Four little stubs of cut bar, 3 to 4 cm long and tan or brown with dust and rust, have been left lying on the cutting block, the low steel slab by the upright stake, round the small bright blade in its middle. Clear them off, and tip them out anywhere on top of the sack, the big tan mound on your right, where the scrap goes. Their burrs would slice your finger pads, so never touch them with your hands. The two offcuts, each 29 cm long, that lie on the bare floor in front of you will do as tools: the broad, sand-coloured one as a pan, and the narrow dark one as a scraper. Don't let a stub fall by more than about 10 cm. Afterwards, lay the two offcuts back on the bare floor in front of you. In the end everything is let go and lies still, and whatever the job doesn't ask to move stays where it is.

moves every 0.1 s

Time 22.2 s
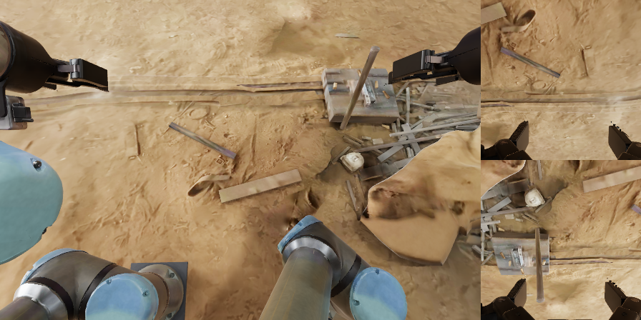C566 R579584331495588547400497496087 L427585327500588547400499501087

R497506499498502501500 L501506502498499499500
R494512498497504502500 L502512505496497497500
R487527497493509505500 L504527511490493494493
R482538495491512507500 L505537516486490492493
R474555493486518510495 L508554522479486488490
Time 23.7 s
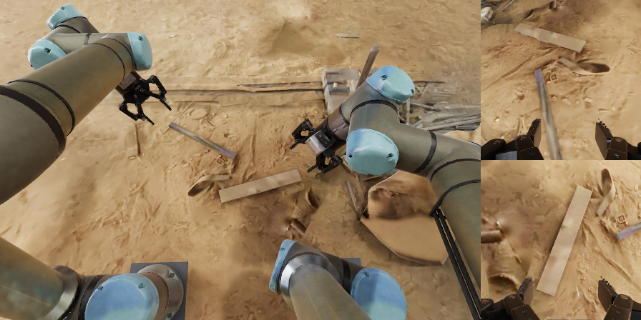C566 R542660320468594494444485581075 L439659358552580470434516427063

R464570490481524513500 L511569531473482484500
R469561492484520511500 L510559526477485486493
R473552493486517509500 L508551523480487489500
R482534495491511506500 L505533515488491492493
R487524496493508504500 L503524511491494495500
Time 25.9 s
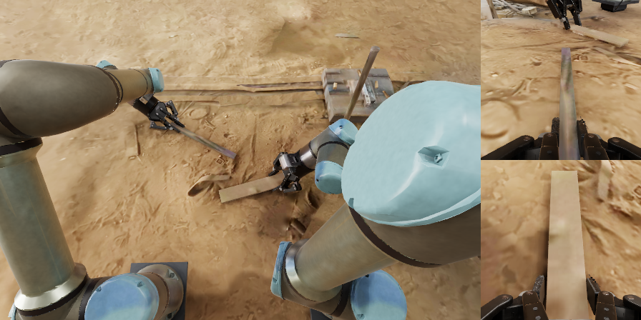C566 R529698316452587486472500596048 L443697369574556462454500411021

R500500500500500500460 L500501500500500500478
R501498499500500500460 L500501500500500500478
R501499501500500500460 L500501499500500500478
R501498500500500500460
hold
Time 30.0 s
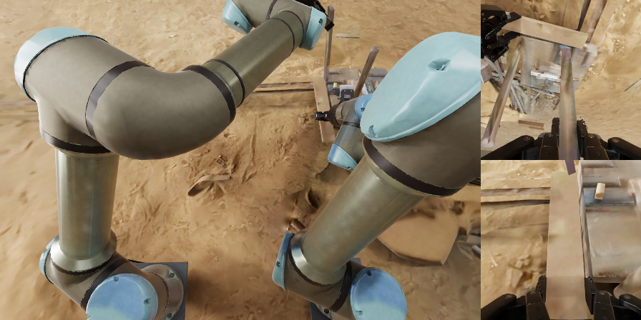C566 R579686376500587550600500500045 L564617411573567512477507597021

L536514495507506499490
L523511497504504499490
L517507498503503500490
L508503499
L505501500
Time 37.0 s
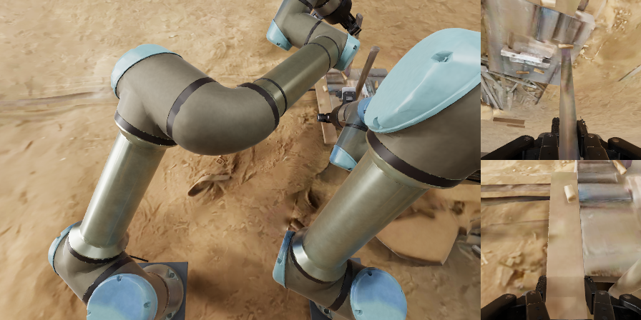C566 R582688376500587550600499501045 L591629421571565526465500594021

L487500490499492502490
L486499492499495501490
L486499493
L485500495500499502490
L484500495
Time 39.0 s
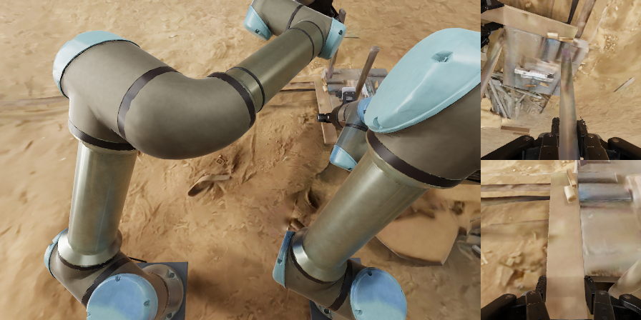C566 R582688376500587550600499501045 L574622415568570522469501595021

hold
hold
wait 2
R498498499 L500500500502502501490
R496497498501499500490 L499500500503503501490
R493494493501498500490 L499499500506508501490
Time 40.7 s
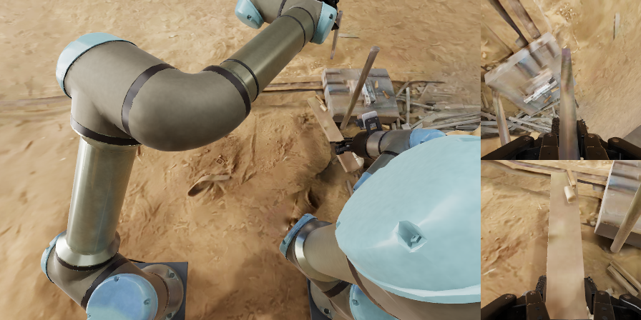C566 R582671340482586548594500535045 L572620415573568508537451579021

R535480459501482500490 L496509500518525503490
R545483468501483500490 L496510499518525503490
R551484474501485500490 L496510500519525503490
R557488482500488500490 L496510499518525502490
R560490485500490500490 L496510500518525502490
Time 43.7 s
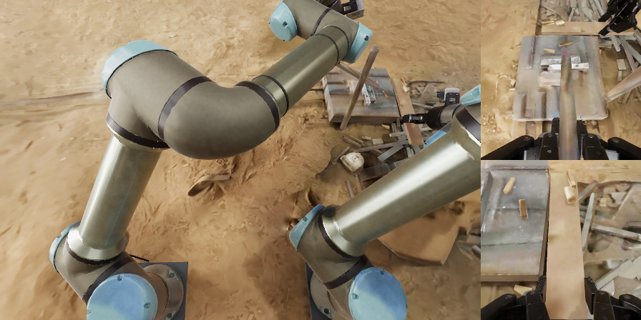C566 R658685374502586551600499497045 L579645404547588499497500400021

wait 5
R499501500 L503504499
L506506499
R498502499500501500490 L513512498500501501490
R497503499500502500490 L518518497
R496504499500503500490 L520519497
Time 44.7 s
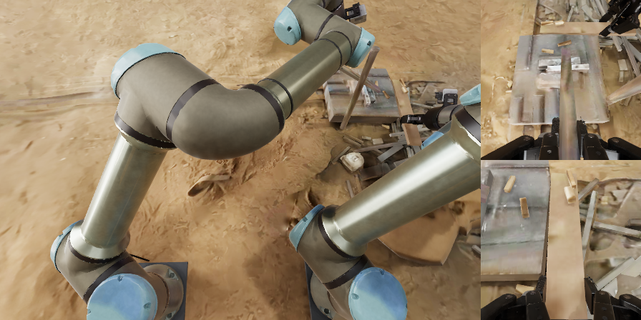C566 R656686374503586551600499496045 L583649404546589498496500400021

R496504499 L518519498
R497503499500502500490 L515517499500500498490
R498502499 L512517500500500496490
L511517499500500493490
L510519499500500493490
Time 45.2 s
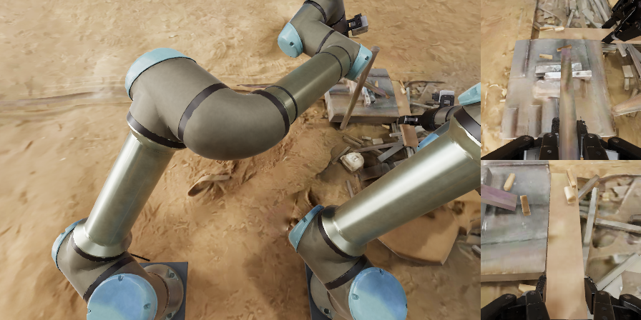C566 R655687373504586551600500493045 L589656404552586499496501400021

L510517500500500493490
L511515500499500494490
L512513501499501495490
L513513501499501495490
L514510502500501496490
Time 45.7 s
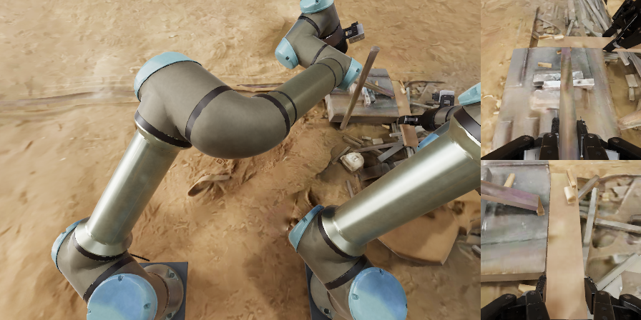C566 R655687373504586551600500493045 L594661404559581498496500400022

L514509501500501496490
L514506501
L515506499
L512504499
L509504499500500499490
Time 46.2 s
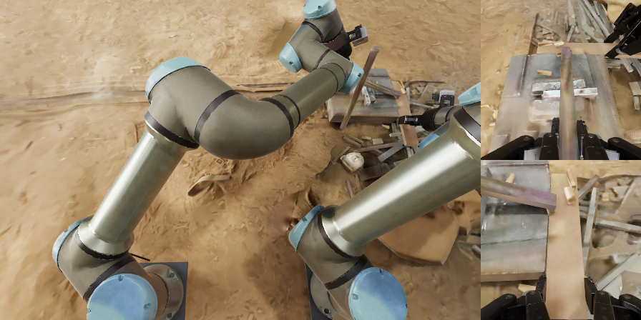C566 R655687373504586551600500493045 L599663404562579497495500400022

L503497500
L500491500500499500490
L492480504500498503490
L485468509501497505490
L483471511501498505490
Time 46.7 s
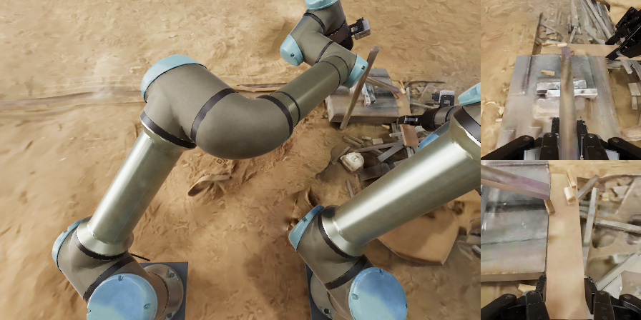C566 R655687373504586551600500493045 L596657406559581499498500400022

L485477510501499504490
L492488506
L497493503
L500496501
L501497501
L500497501
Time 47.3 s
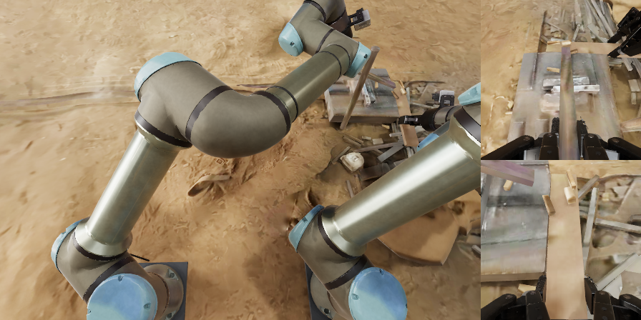C566 R655687373504586551600500493045 L593653408557582499498500400022

L500498501
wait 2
L498502499
L496505497
L492513494500501498490
L489517492
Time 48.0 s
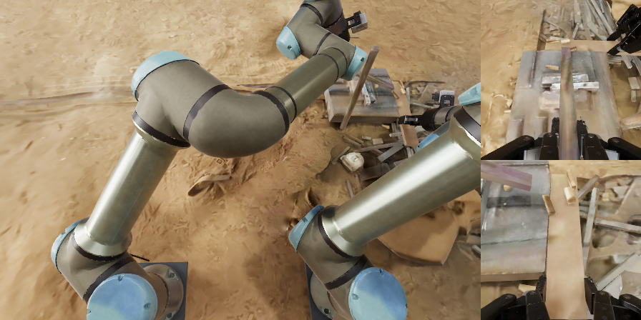C566 R655687373504586551600500493045 L592656406558582499498501400022

L492519492499502497490
L497517492
L504515496500501497490
L506518497
L510515499500501497490
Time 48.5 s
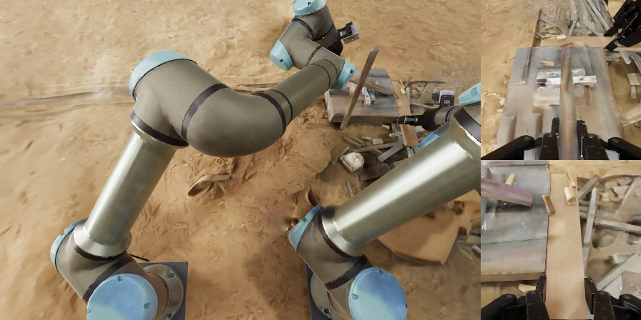C566 R655687373504586551600500493045 L591662405561579499496501400022

L511514499499501497490
L512511500499501497490
L511509500499501498490
L511508499500501498490
L511508498
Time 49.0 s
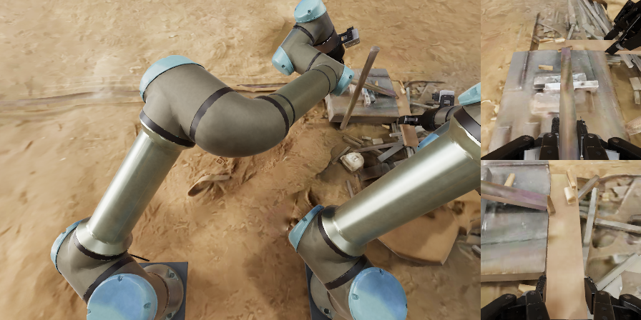C566 R655687373504586551600500493045 L596665405564577497495501400022

L511508498500500498490
L510507498
L508506498
L506505498
L504498499
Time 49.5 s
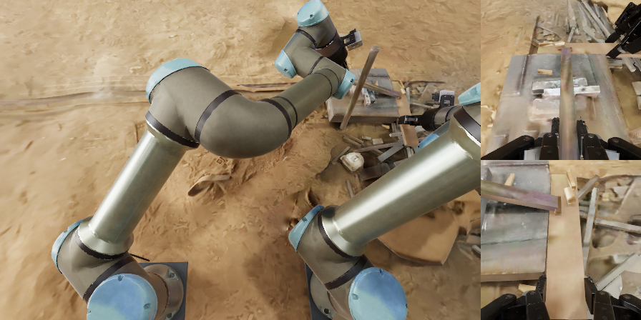C566 R655687373504586551600500493045 L599667405565576497495501400022

L503490500499500502490
L497477502499499505490
L492466505500498508490
L483462508501496510490
L479464511501496511490
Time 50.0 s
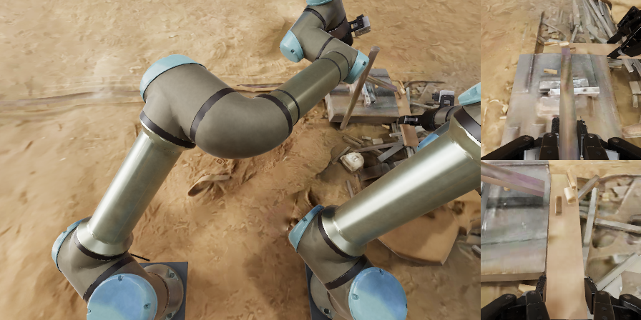C566 R655687373504586551600500493045 L595656407557582499498500400022

L481472509500496509490
L485477509500497507490
L492489504500498504490
L497494502
hold
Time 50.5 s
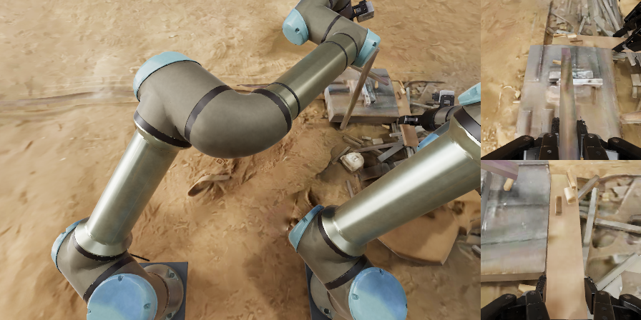C566 R655687373504586551600500493045 L590649409550587501502500400022

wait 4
L499497501500500501490
L497496502500499502490
L493494504500498505490
L490494506500498508490
L491493507500498508490
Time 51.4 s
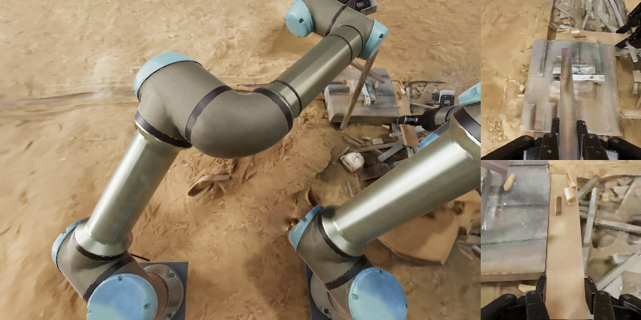C566 R655687373504586551600500493045 L588645411544590502504501400021

L493499506500498508490
L497506503499499506490
L500508502499500505490
L502512501499500503490
L502513501
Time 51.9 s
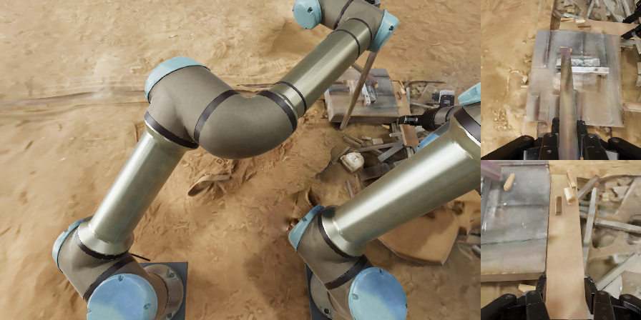C566 R655687373504586551600500493045 L587646412537593502505500400021

L502514500
L502515500500500499490
L501516499500500496490
L501516499500500495490
L500512501500500494490
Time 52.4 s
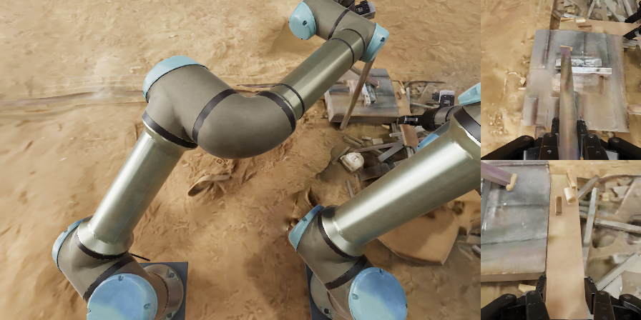C566 R655687373504586551600500493045 L588651412541591503505501400022

L500512502500501494490
L501512501500501494490
L501512501500501494490
L503512501500501494490
L504512502500501494490
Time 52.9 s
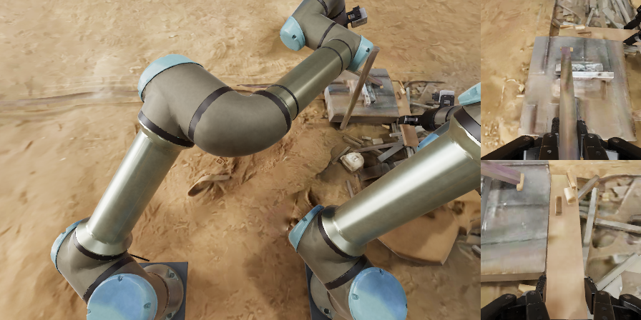C566 R655687373504586551600500493045 L589655413550587503504501400022

L505513502500501494490
L505517502499501495490
L505517502499501495490
L506517502499501495490
L507514502500501495490
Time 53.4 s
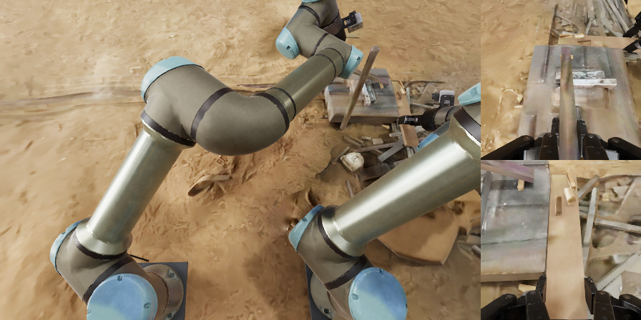C566 R655687373504586551600500493045 L592660414557582502502501400022

L507516502500501495490
L507516502500501495490
L507516502499501496490
L507515502499501497490
L508513502499501497490
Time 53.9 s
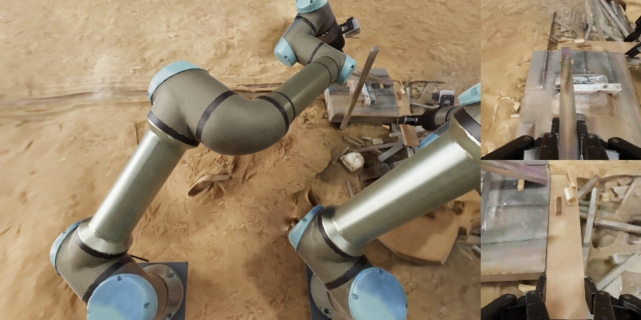C566 R655687373504586551600500493045 L596664415563578501500501400022

L508512501500500497490
L508511501499500497490
L508510501
L509511499
L507508499
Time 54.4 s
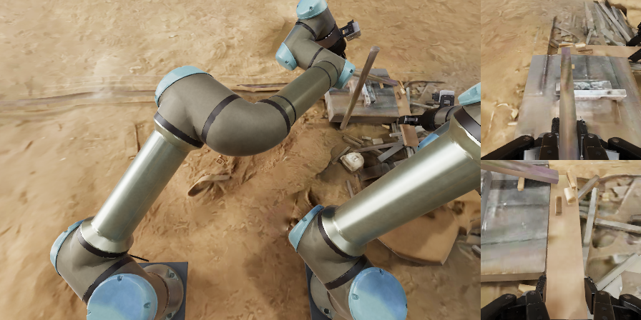C566 R655687373504586551600500493045 L600666415566575501500500400022

L505507499
L502501500
L501496500
L498485499500500502490
L496475499500500504490
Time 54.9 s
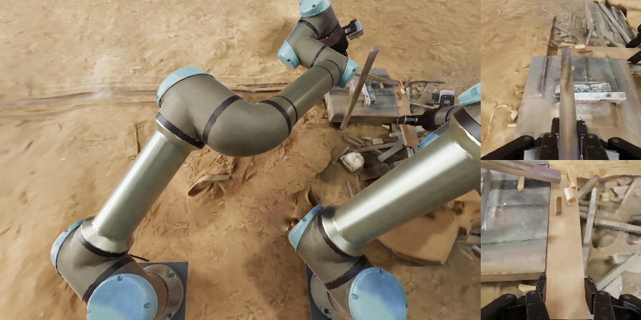C566 R655687373504586551600500493045 L601666415565576500500500400022

L487469498501499504490
L481470497500499504490
L479478497
L483484499500499502490
L491495499
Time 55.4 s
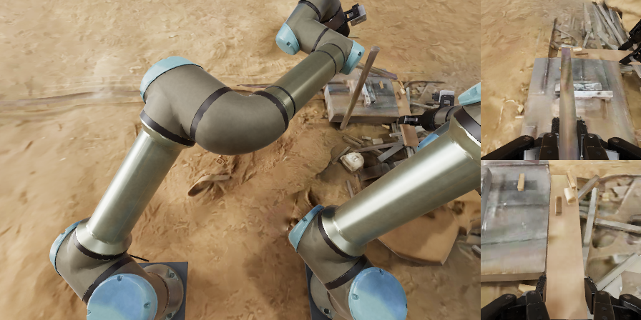C566 R655687373504586551600500493045 L594653414561579501502500400022

L495498500
L499501501
L499502500
L499502500
L499502500
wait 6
L496502500
R500501500 L492503500
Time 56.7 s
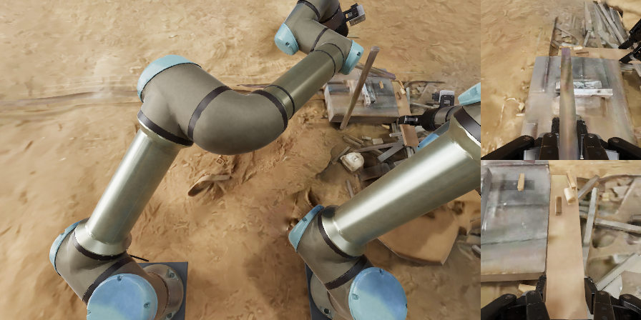C566 R655687373504586551600500493045 L593654414561580502502500400022

L484506499500499501490
R500501501501500500490 L479507498
L478510498500499502490
R500501501502500500490 L481511498
L490511499
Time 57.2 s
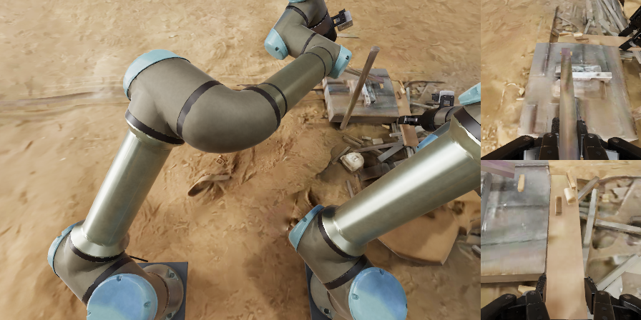C566 R655687374504585552600499493045 L584658413559581502503500400022

L495512500
L502511500
L503515499
L506515499500500498490
L508514499500500497490
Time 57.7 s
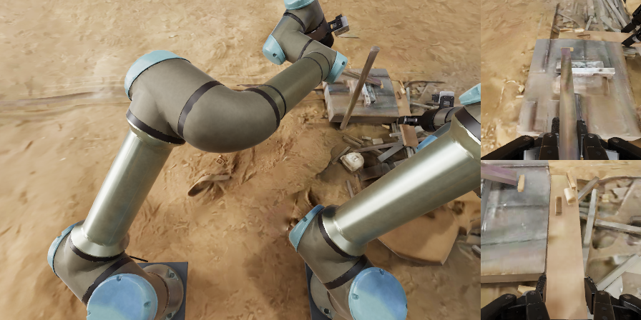C566 R655688374504585552600500493045 L585662413560580503504501400021

L508513499499500496490
L508512499499500497490
L509511500500501497490
L509509502500501497490
L510509501500501497490
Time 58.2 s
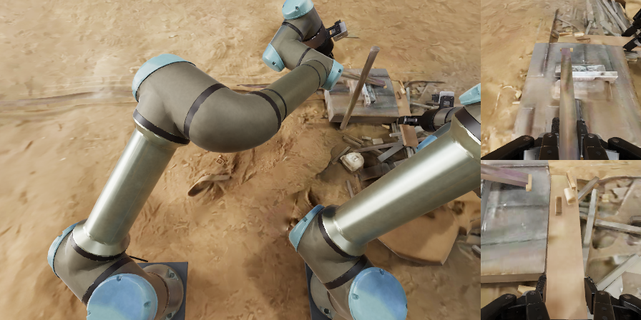C566 R655688374504585552600500493045 L588665413565576502503501400021

L511509501500501497490
L511509501500501497490
L513509500500501497490
L512508501
L512507501500501498490
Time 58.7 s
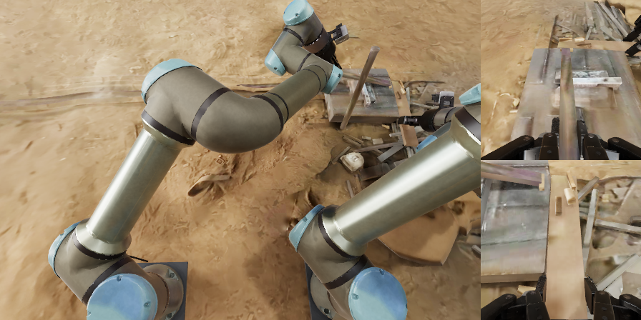C566 R655688374504585552600500493045 L592668414568574502502501400021

L512506502
L512507501499502498490
L512507501
L511507500
L511506500
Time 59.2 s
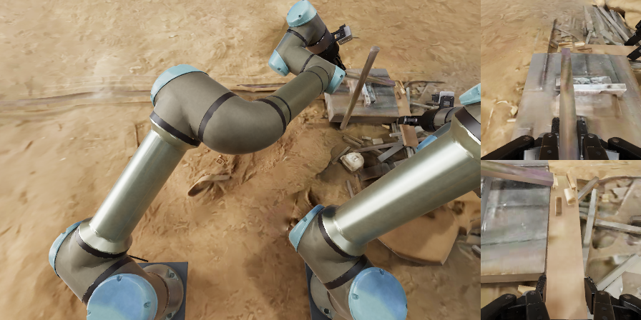C566 R655688374504585552600500493045 L597669415570572501500500400021

L511506499
L509506499500500499490
L506505499
L504498499500500500490
L502493499500501502490
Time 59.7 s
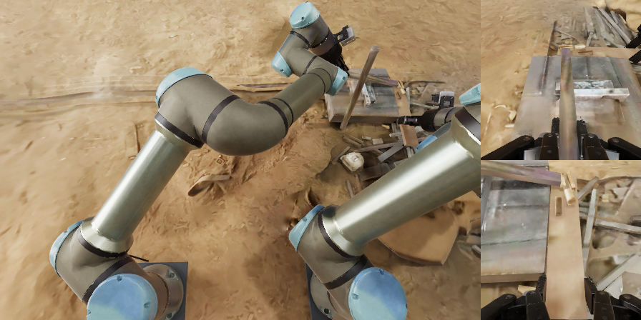C566 R655688374504585552600500493045 L600670415570572501501500400021

L499482498500500504490
L496471497500500504490
L486470493500498504490
L477475490500498504490
L477482491500498503490
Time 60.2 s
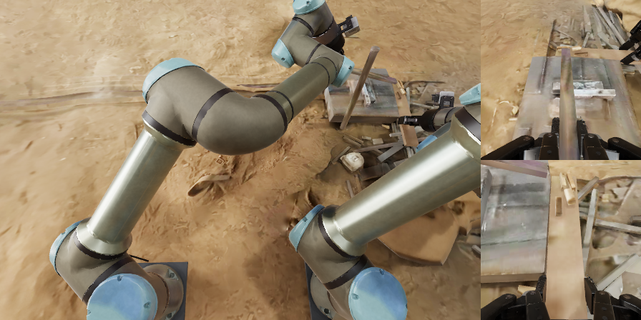C566 R655688374504585552600500493045 L595660412565576502502500400021

L482485495500498502490
L492494497
L496497499
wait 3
R500499500 L495499500
R501497500501500500490 L489498499500500499490
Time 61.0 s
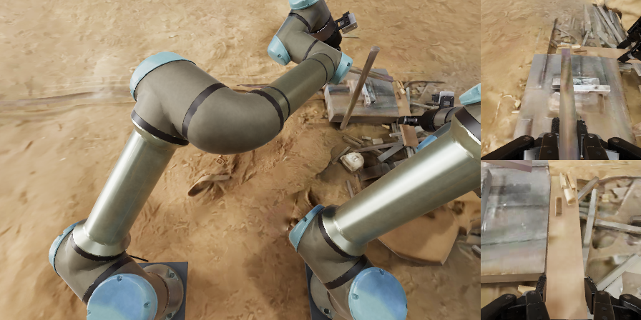C566 R655688374504585552600500493045 L590657411564577502504500400021

R502492500501501499490 L474495498501500498490
R503488500502502499490 L463493497501500496490
R504482499501504499490 L445493495500501495490
R505479497501506500490 L435494493500502495490
R507472492501509500490 L424499489500503495490
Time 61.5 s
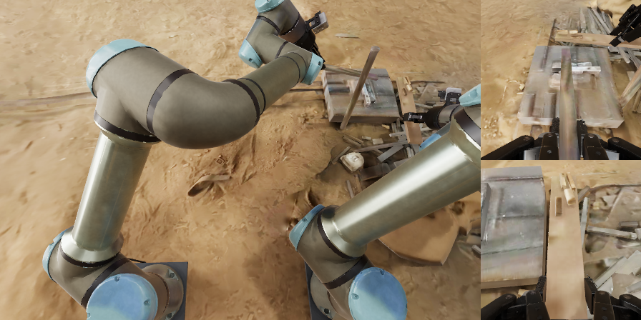C566 R657682373507584553599499489045 L572655410568573502503500400021

R507470488502512500490 L422503487500503495490
R508466483501516500490 L418509484500504495490
R508466481501518499490 L417512482500505495490
R508467477500520499490 L416515479500507496490
R508471475500521499490 L416515479500507496490
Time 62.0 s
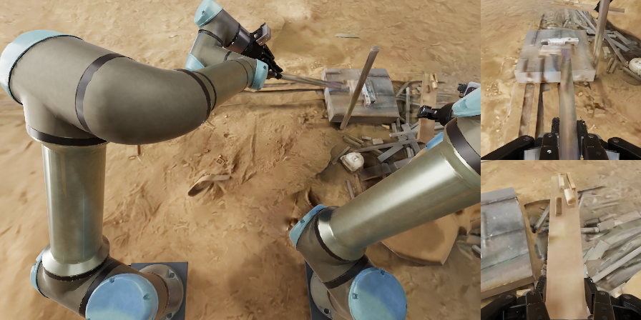C566 R660667365521583551593499463045 L531660402574567496495500400021

R508475473500523500490 L417518477500508496490
R508479472500523500490 L418519475500509496490
R506484472500523500490 L420521472499511497490
R506487472500523499490 L421522470499511497490
R505491472500523499490 L422524469499512497490
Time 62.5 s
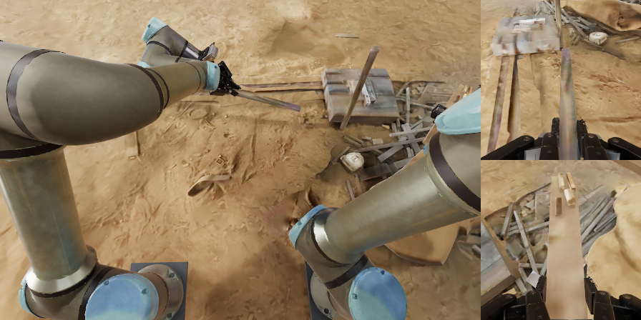C566 R663660352538583540573499432045 L494669389576563484479500402021

R505492471500522500490 L422524469500512497490
R505494470500522500490 L422524469500513497490
R505495469500522500490 L421525469499512497490
R506497468500523500490 L426526471499512497490
R506497468500523501490 L430527472499511497490
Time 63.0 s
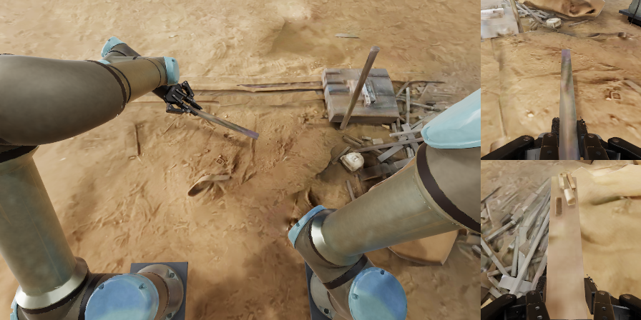C566 R665658339549584524545499411045 L459680375574560469461500408021

R505499467500522502490 L444529477499509497490
R505499467499522502490 L455531482498507497490
R505500469499520502490 L475531490498504497490
R505500472499518501490 L485529494498503497490
R505499478500513501490 L496523497499501497490
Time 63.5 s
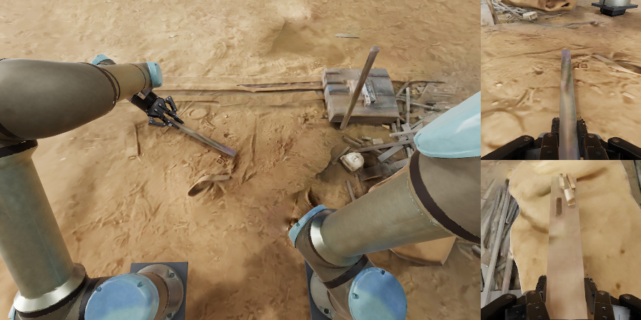C566 R667658326551585509518499402045 L444691369574556462454501411021

R504499482500511501490 L498517499
R503499488500508501490 L500511499
R502499491500506500490 L500508499
R502498496 L500504499499500500531
R501498497 L500503498499500500531
